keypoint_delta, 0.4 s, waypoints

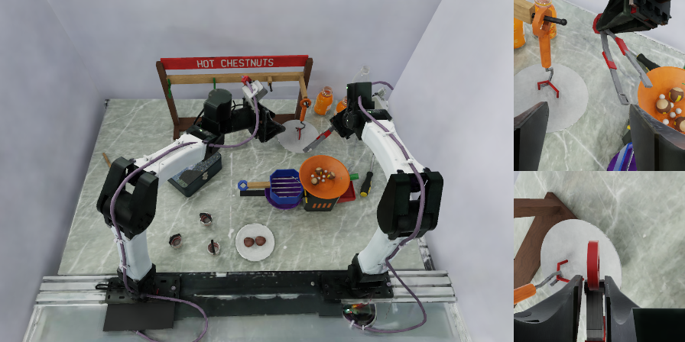R 281 766 644, 14 73 67, 61 47 -64, 14. L 77 687 590, 91 10 40, 42 -17 -89, 62. Camera 953, 3 85 52, 100 -3 0

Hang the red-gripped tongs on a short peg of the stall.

R471495484454485508442475536 L505499481489478549475510519
